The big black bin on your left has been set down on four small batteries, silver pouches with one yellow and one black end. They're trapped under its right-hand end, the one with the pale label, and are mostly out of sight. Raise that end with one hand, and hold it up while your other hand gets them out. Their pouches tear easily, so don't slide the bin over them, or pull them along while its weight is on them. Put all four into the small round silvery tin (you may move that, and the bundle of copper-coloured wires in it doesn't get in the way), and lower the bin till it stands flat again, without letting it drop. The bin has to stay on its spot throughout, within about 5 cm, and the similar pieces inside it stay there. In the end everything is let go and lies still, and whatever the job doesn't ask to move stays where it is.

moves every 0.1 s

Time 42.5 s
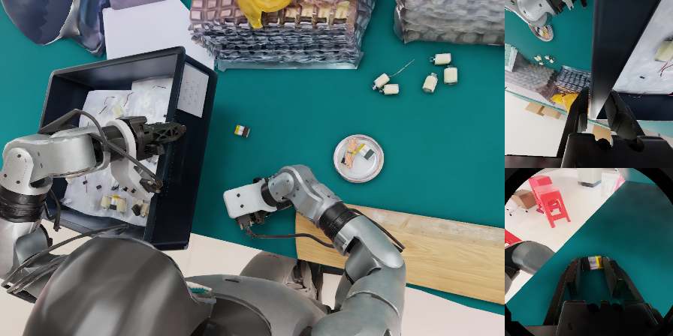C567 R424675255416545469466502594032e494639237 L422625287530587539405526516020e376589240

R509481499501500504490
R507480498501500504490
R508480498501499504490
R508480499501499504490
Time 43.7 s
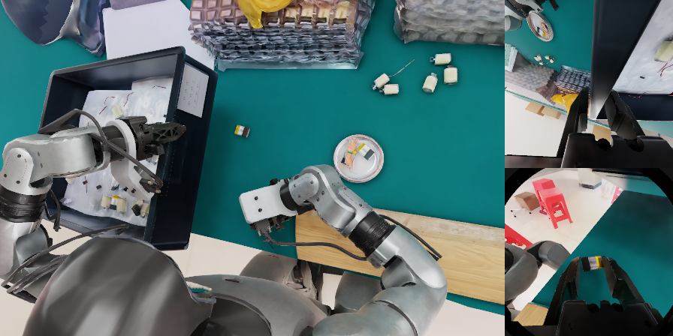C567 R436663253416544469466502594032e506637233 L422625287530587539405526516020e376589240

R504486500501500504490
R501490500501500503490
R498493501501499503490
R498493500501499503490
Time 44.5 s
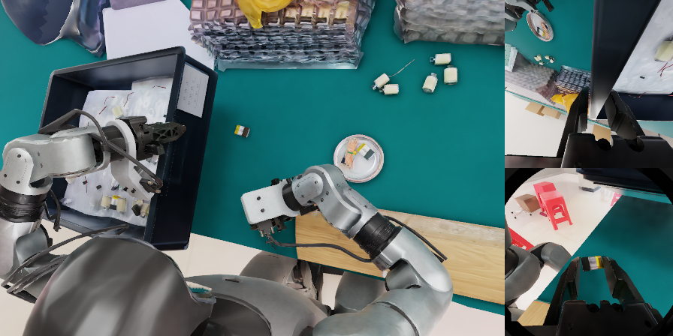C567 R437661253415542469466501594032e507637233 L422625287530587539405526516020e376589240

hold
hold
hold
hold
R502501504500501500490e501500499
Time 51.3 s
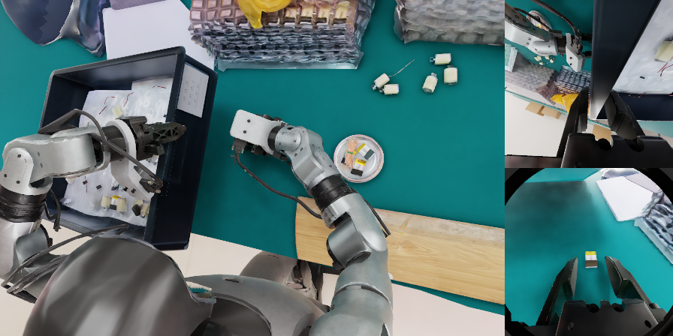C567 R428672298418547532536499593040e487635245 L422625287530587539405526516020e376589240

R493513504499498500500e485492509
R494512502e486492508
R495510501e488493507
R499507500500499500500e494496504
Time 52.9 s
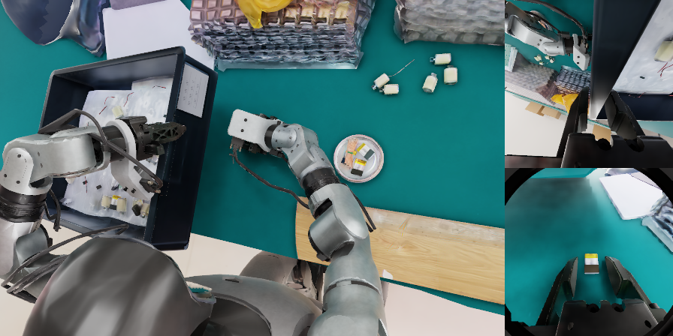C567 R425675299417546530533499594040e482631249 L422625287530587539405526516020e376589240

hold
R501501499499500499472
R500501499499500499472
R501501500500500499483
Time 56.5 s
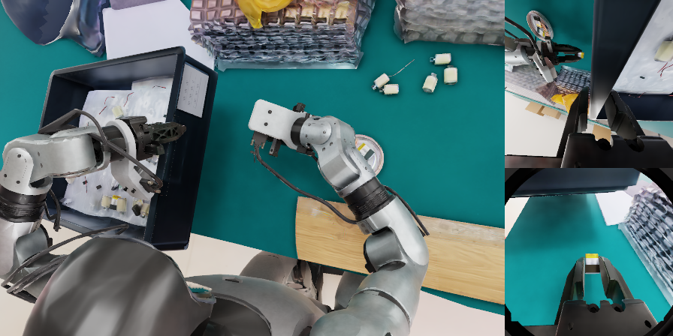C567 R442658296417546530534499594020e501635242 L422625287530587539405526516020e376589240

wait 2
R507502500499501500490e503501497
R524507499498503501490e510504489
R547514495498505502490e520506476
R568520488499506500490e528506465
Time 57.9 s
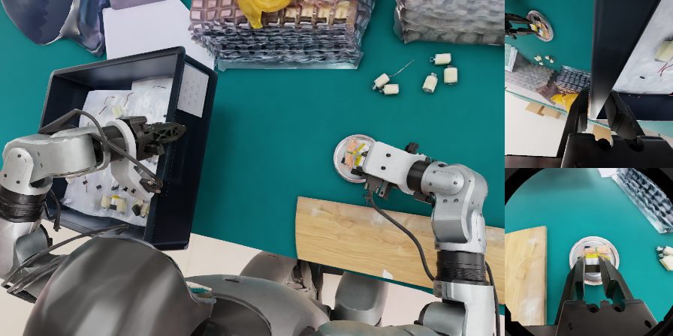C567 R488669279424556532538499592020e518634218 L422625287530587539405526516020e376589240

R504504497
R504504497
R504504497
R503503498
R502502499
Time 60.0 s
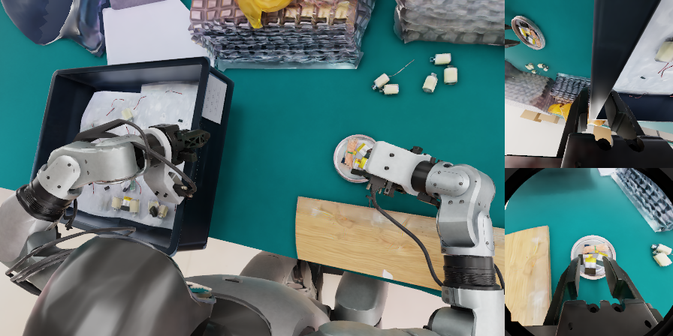C567 R490666278425558532539499592032e520632217 L427636286522589540403517516020e377591244

R497491500 L503517499501500505490
R499490500 L503518500501499505490
R500490500 L503517500501499505490
R502490500 L502516500501499505490
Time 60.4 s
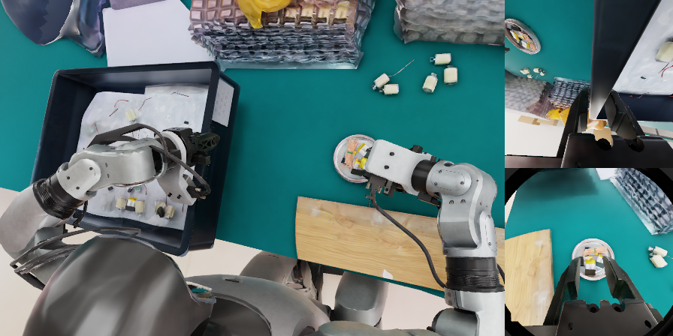C567 R490663278425558532539499592032e521631217 L429642286518589541402512516020e378593247

R503489500 L502517499501499505490
R503488500 L502517499501499505490
R503489500 L502517500501499505490
R503490500 L501515500501499505490
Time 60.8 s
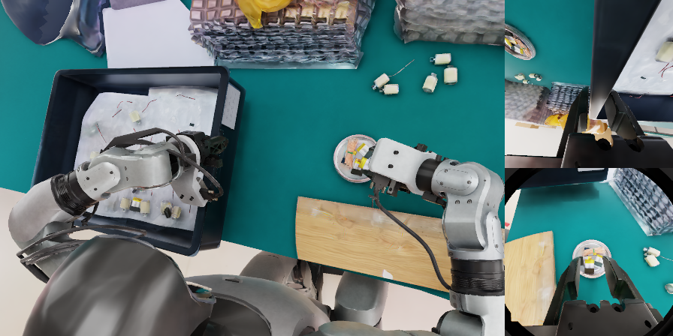C567 R492660278425558532539499592032e523629217 L430647286514590542402508516020e380596250

R504492501e507492500 L500514500501500505490
R504493500e507491501 L500513500501500504490
R503494500 L499512499501500504490
R502494500 L499511499500500504490
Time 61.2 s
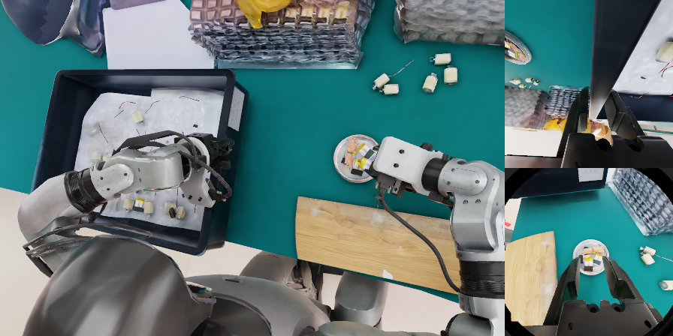C567 R493658277425558532539499592032e524627217 L431651285511590542401505516020e381598252

R503494501 L499511499500500504490
R503495501 L499509499500500503490
R503496501 L498508499500500503490
R503496501 L498508499501500503490
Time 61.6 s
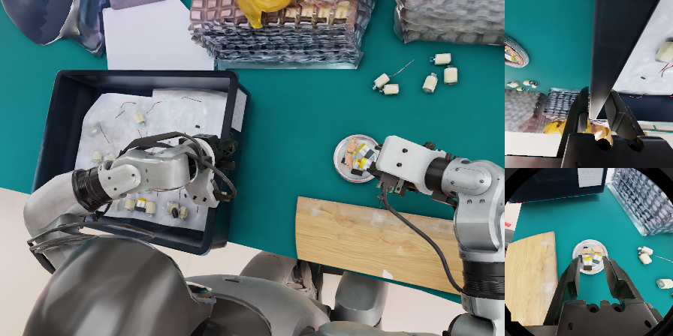C567 R494657278425558532539499592032e525626217 L432653285509590542401503516020e382599253

R503496501 L498509498500500503490
R503496501 L498508498500500503490
R503496501e505493500 L498507498
R503496501e506492500 L498507499
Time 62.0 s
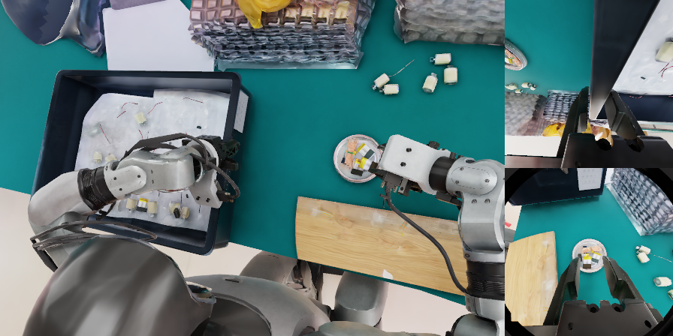C567 R495656278425558532539499592032e526625217 L432654285508590542401501516020e383600254

R501497500 L498507499501500503490
R500497500 L498508499
R501497501 L498508499
R502497501 L498507499
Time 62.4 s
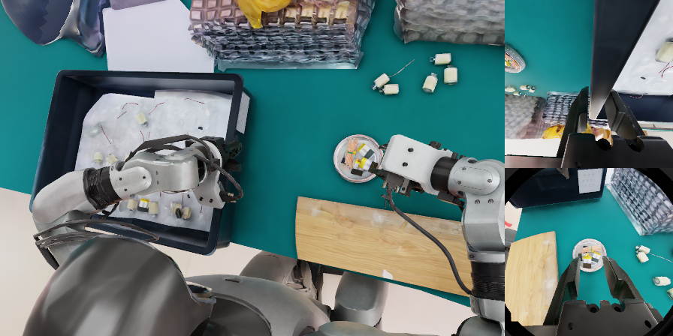C567 R496656277425558532539500592032e527624216 L432656285507590542401500516020e383602254

R502497501 L498506499500500503490
R503496501 L498506499
R503496501 L498507499
R503496501 L498506499
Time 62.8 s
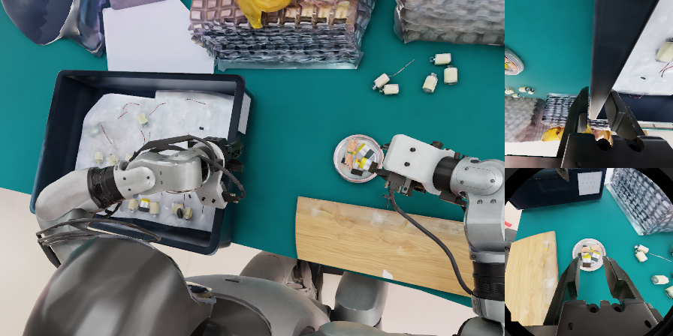C567 R496655277425558532539500592032e527623216 L432658285506590542401499516020e384602255

R502497501 L498505499
R502497501 L498504499
R501498501 L497503499
R501498501 L497503499
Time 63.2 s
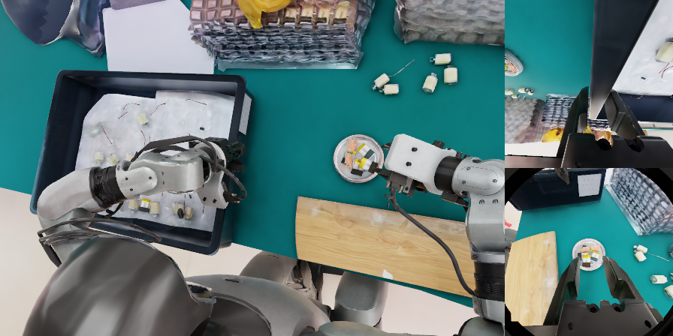C567 R497655278425557532539499592032e527623216 L433658285506590542401499516020e384603255

L497503499
L497502499
L497502499
L498502499
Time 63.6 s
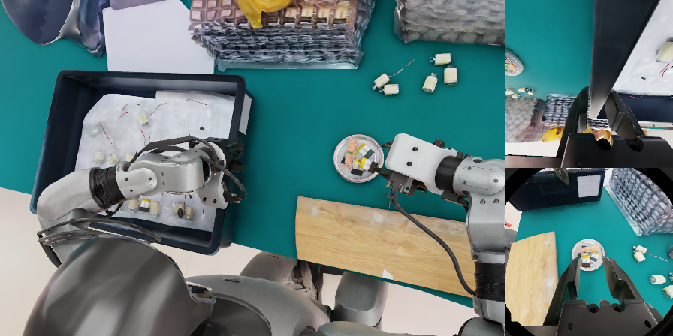C567 R497654278425557532539499592032e527623216 L433658285506590543401499516020e384603255

L498502499
L498502499
L498502499
L498502499
L498501499
L499501498
L499501498
L499502498500500502530
L499502499500500501530
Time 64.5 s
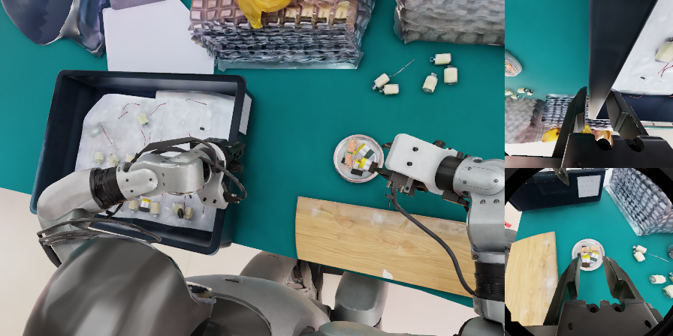C567 R497654278425557532539499592032e527623216 L432659285505590543401497516034e384603255

L500501499499499501524
L502499500500500499506
L502499499
L502498500
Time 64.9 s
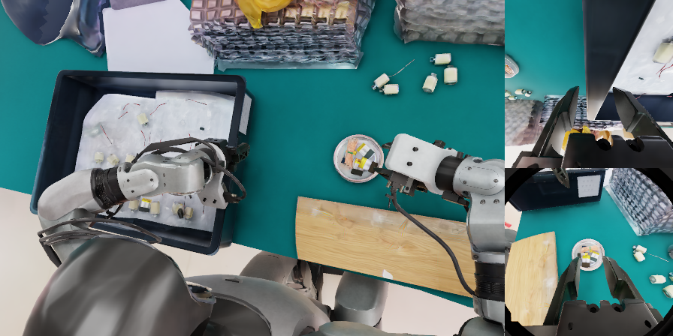C567 R497654278425557532539499592032e527623216 L431659285504590543401497516049e384603255

L502499499
L501494497
L501488495
L500486494
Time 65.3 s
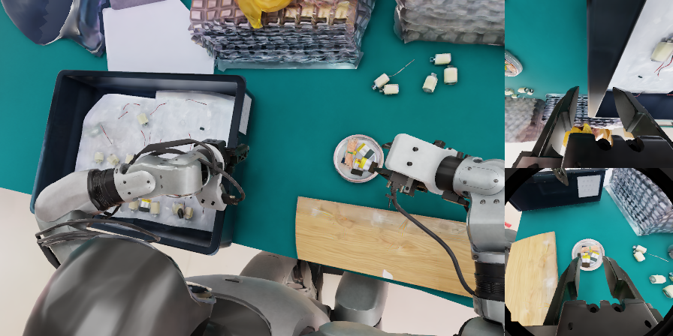C567 R497654278425557532539499592032e527623216 L432657284505590544401497516049e383602254

L500486493
L500486493
L500485492
L500484492
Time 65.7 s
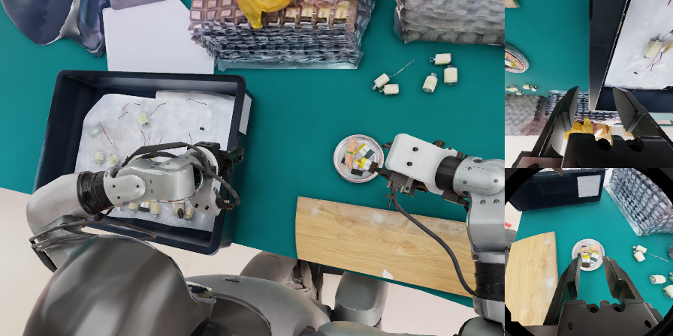C567 R497654278425557532539499592032e527623216 L432652283505590544401497516049e382600253

L500484492
L500484492
L500487492
L500492495
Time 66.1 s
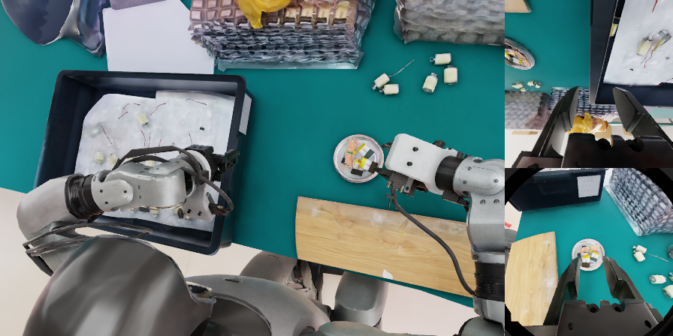C567 R497654278425557532539499592032e527623216 L431647280505590544401497516049e381597252

L500497497
hold
hold
hold
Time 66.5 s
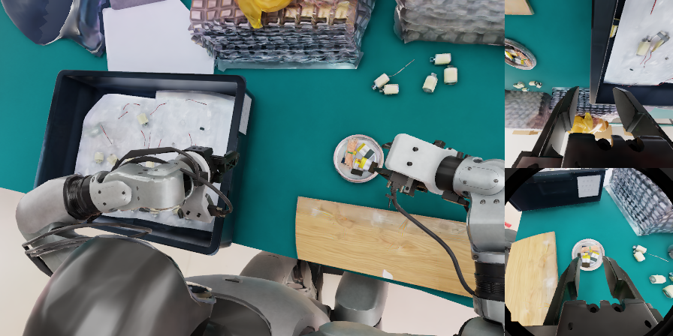C567 R497654278425557532539499592032e527623216 L432646280505590544401497516049e381597252

hold
hold
hold
hold
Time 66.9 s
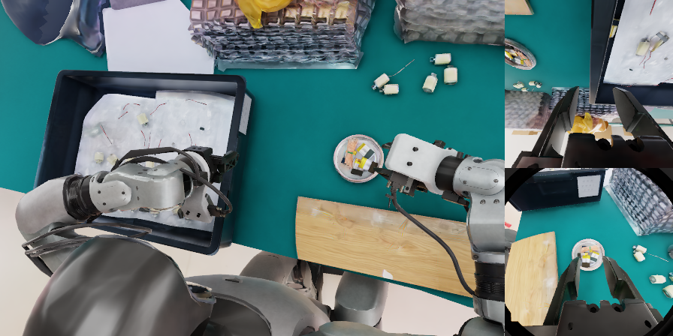C567 R497654278425557532539499592032e527623216 L431646279505590544401497516049e381597252

hold
hold
hold
hold
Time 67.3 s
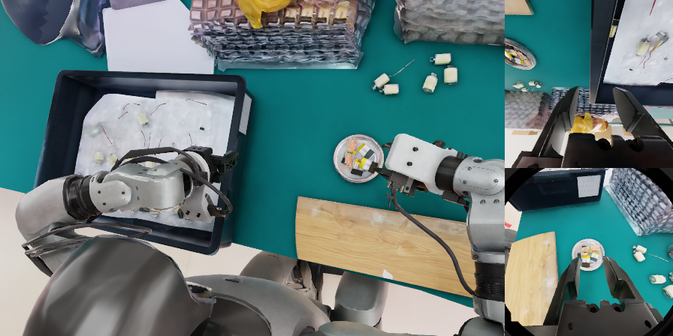C567 R497654278425557532539499592032e527623216 L431646279505590544401497516049e381597252

hold
hold
hold
hold
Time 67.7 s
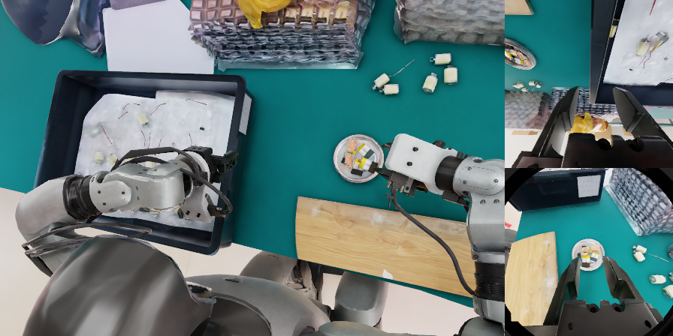C567 R497654278425557532539499592032e527623216 L431646279505590544401497516049e381597252

done
